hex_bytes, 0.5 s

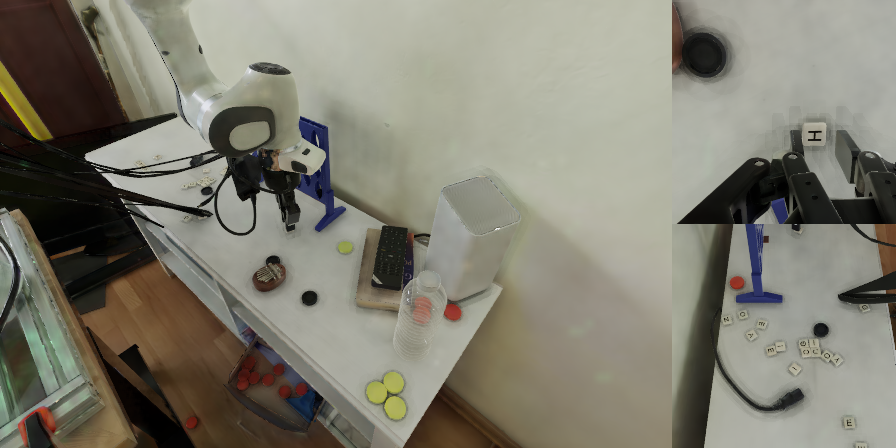R -124 540 571, -1 100 -1, -39 0 92, 29. Camera 569, -2 69 72, 100 3 0

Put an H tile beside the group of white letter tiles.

7FD7FF87C800800800AD8
